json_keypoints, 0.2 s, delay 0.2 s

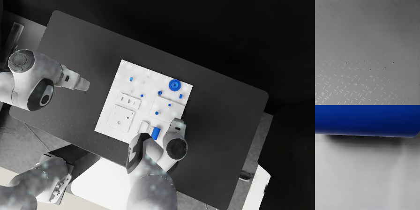R 359 -233 22, 0 0 -100, 100 3 0, 77. L 449 268 142, -1 -1 -100, 0 -100 1, 28. Camera 448 -132 910, 4 2 -100, 35 -94 0
{"right": {"points": [359.0, -232.3, 141.8, 310.6, -233.9, 21.8, 407.2, -231.3, 21.7]}, "left": {"points": [450.2, 268.3, 261.6, 449.6, 243.6, 141.7, 449.4, 291.5, 141.4]}}

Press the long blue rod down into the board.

{"right": {"points": [358.9, -232.3, 141.9, 330.7, -233.4, 22.0, 386.9, -231.8, 21.9]}, "left": {"points": [450.2, 268.2, 261.6, 449.6, 242.7, 141.8, 449.5, 292.5, 141.5]}}
